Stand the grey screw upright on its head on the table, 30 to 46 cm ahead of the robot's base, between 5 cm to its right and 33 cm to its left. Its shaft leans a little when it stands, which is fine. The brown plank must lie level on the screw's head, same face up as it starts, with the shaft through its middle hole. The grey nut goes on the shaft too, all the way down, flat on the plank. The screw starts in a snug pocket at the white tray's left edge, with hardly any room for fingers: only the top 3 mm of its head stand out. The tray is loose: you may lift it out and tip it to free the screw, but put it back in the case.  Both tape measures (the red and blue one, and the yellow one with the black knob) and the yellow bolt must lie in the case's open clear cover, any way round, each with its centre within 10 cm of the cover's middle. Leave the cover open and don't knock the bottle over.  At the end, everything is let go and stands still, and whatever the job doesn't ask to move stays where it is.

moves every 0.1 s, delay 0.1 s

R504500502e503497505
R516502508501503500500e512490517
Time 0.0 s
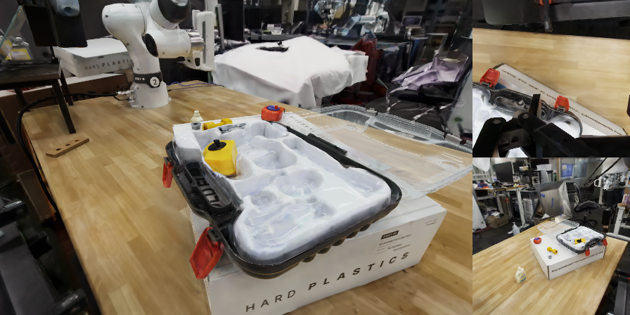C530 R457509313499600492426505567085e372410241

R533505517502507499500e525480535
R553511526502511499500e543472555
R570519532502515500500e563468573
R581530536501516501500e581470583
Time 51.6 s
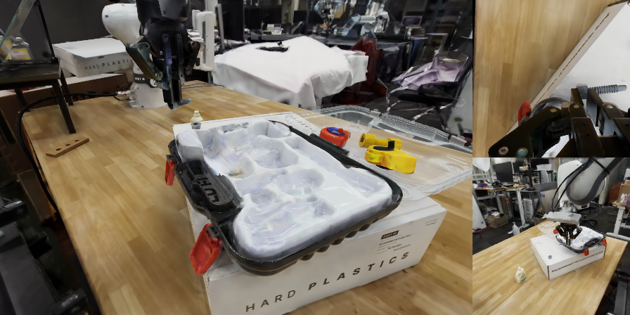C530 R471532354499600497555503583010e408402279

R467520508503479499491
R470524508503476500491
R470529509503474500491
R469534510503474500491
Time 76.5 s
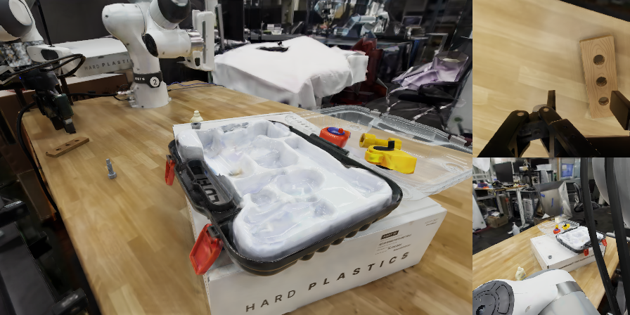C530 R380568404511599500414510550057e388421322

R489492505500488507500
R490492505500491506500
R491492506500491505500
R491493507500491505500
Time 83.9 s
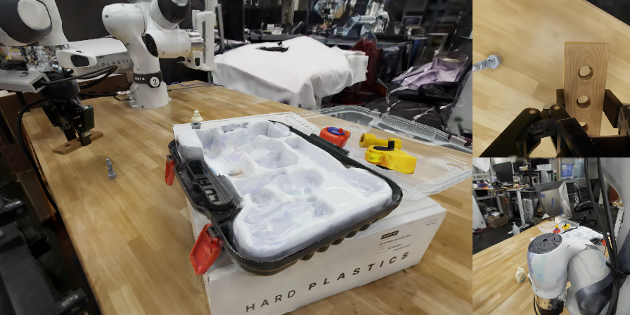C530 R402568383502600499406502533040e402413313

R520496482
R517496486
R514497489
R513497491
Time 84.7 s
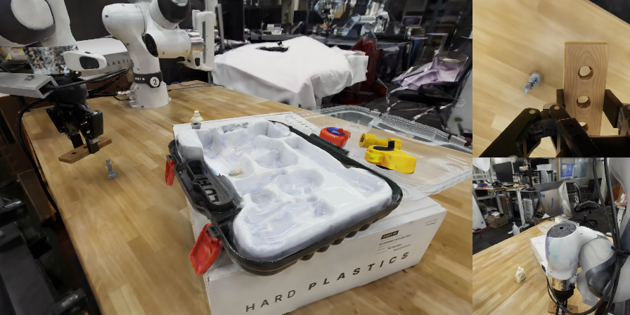C530 R412567374501600499406501533040e405410307

R508497498
R509497498
R509497499
R507498500
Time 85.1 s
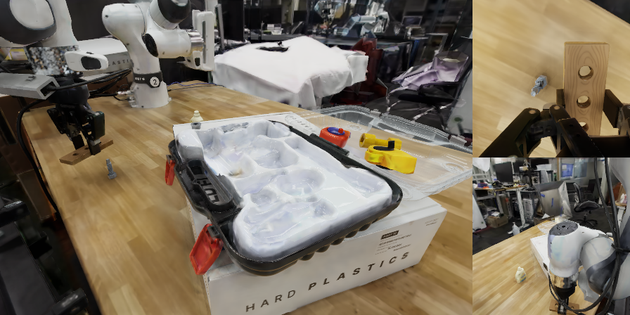C530 R414567372501600499406501533040e406410306

R505498502
R503498503
R503498504
R503498504
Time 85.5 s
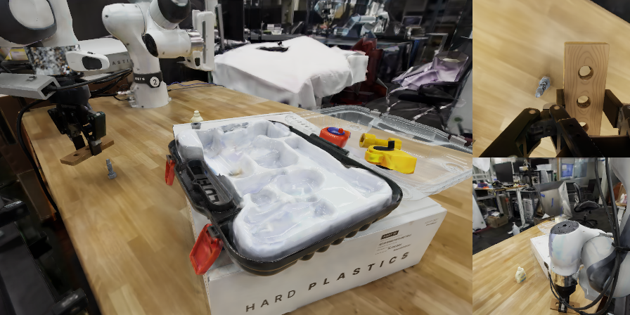C530 R415567371501600499406501533040e406410306

R503499503
R502499502
R500500502
R499500502
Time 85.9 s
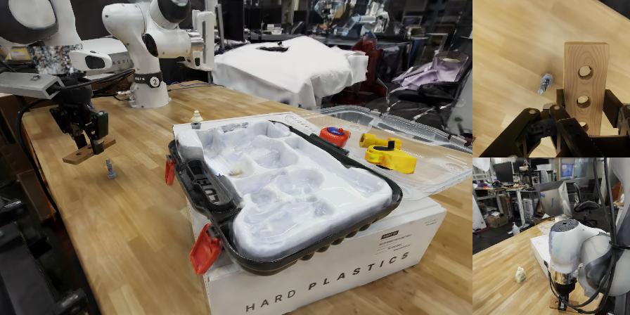C530 R416566372500600500405500532040e406410306

R498500502
R498500502
hold
hold
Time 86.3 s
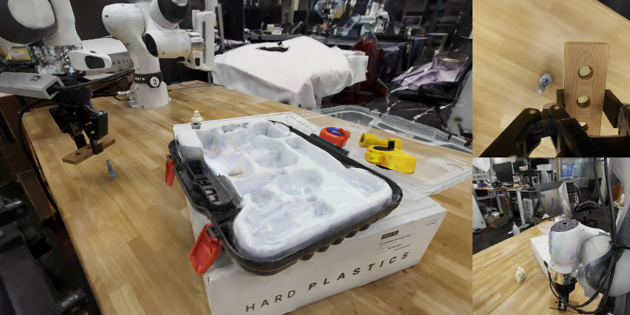C530 R415566372500600500405500532040e406409306

hold
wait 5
R507501496
R514501493
R520501490
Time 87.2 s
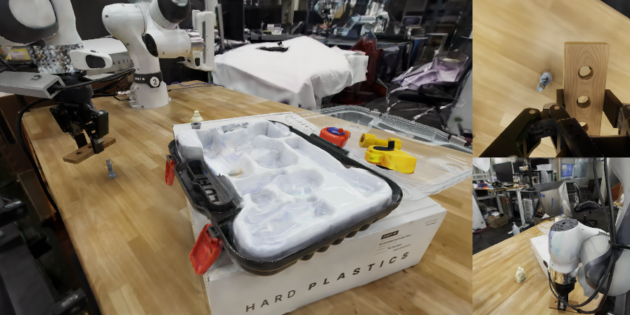C530 R416566372500600500405500532040e406409306

R522501489
R517501489
R514501489
R511502489
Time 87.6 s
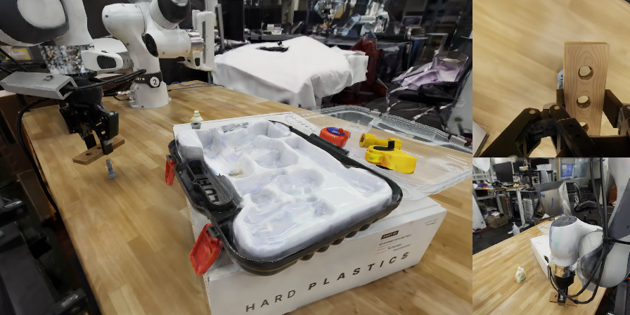C530 R422566371500600500406500533040e408409305

R510501489
R509501490
R508504491
R506506492
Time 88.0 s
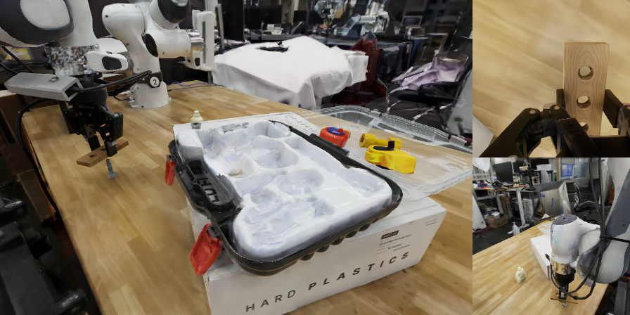C530 R425567370500600500405500533040e409409305

R504507493
R503508494
R503508495
R503507496
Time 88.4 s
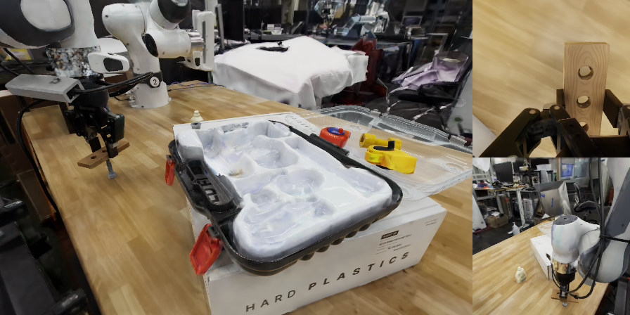C530 R425567369500600500405500533040e410410305

R503506496
R503505496
R503504497
R503504497
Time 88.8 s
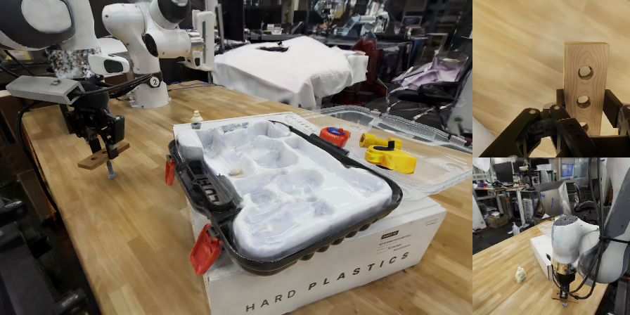C530 R425568369500600500405500533040e410410306

R502504497
R500503497
R499502499
hold
